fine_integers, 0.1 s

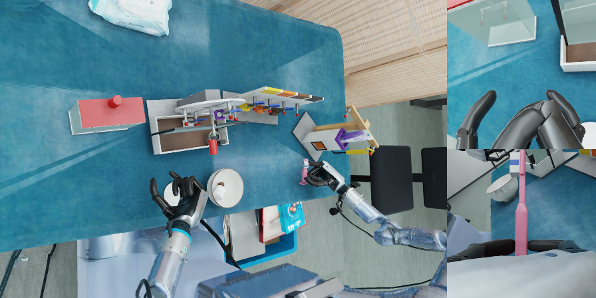R 282 -324 70, 6 96 -28, 86 -20 -48, 13, tips -5 100 107, -24 111 137, -25 80 84, -39 82 69, -57 80 61. L 309 214 121, 48 45 -75, 18 -89 -42, 55, tips 31 86 124, 57 130 143, 46 80 85, 53 84 62, 67 80 48. Camera 347 493 797, 4 -56 -83, -4 -83 55
28224,-32362,6981,-16998,-9102,-7606,1253,-516,10001,10723,-2387,11071,13698,-2469,8040,8373,-3913,8184,6897,-5663,7961,6147,30890,21370,12094,-25712,-763,-7297,5530,3135,8640,12444,5652,13049,14341,4616,7986,8467,5317,8429,6206,6685,8042,4843

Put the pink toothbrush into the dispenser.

27995,-32586,6834,-16968,-7297,-7707,0,-510,10010,10703,-2381,11021,13674,-2469,8040,8373,-3913,8184,6897,-5663,7961,6147,30915,21375,12103,-25723,-762,-7299,6064,3092,8717,12357,5652,13017,14336,4616,7986,8467,5317,8430,6206,6685,8042,4843
